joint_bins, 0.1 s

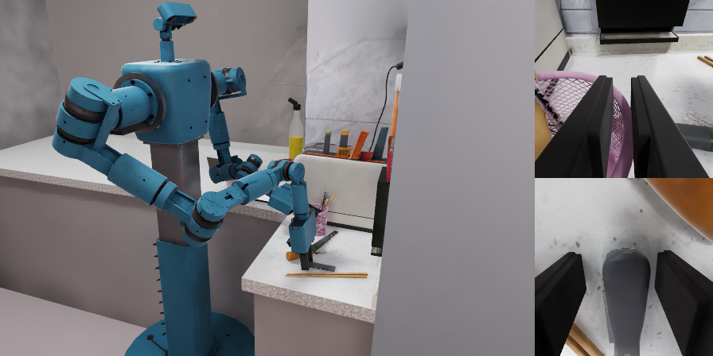R joints 148 -100 14 65 47 -90 70, 492 -76 14, 13 1 -99, 0 100 1, 40. L joints 79 90 123 102 32 -47 141, 469 120 96, 95 -10 -29, -10 -99 1, 9. Camera 746 -1150 695, -32 88 -34, 94 34 0

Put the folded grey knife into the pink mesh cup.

128 128 128 128 128 128 128 120 128 128 128 128 128 128 128 21
